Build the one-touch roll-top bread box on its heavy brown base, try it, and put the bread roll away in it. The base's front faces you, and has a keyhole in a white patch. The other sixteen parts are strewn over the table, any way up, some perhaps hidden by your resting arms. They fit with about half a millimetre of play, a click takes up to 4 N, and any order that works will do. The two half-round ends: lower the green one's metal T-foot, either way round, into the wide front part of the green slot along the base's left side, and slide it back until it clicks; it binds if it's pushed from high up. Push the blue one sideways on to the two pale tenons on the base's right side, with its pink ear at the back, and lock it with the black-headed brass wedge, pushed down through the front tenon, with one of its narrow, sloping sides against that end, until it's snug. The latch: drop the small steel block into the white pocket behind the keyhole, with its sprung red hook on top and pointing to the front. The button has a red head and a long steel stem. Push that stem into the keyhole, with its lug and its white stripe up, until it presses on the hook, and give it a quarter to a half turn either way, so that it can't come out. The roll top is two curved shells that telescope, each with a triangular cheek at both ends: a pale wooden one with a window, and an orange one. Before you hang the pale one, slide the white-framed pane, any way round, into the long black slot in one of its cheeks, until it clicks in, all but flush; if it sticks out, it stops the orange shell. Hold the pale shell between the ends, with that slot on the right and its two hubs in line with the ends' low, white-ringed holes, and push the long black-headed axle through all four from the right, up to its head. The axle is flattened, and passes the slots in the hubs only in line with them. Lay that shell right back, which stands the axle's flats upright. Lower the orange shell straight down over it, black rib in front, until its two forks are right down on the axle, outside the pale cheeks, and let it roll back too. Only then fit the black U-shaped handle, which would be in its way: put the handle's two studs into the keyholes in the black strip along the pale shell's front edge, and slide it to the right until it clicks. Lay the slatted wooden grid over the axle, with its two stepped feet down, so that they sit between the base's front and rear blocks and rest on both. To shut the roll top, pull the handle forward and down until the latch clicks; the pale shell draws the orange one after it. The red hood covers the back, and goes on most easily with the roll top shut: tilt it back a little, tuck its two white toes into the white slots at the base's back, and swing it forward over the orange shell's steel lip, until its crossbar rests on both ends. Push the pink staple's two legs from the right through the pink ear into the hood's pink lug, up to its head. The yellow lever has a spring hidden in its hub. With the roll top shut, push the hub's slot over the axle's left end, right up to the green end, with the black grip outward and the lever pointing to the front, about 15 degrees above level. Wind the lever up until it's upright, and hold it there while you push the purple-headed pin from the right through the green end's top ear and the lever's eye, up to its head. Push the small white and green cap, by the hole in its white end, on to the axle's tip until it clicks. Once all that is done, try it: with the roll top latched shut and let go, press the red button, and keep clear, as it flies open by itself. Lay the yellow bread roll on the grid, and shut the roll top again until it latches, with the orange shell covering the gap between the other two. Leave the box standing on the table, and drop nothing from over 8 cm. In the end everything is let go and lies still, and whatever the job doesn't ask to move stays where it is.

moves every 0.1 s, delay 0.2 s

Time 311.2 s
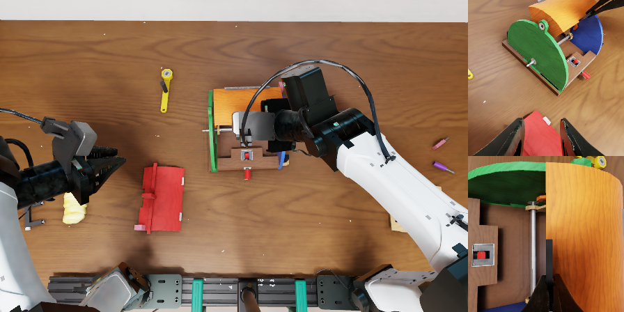C571 R511657322449576539497453588004 L447639297568553550568479430025

R498508497
R498508498499499500497
R498507498
R498508498
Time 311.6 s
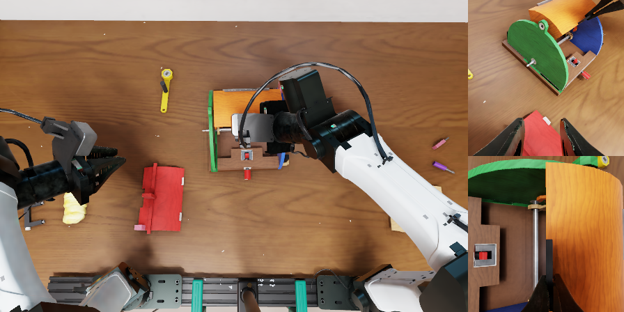C571 R510658321449577539497453588004 L447639297568553550568479430025

R498509498500499500497
R498508498
R499505499
R499503499
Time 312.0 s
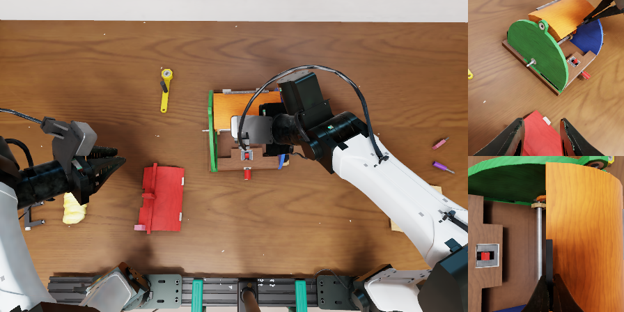C571 R510660321450577539497454589004 L447639297568553550568479430025

R499502499
R499502499
R499502499
hold
hold
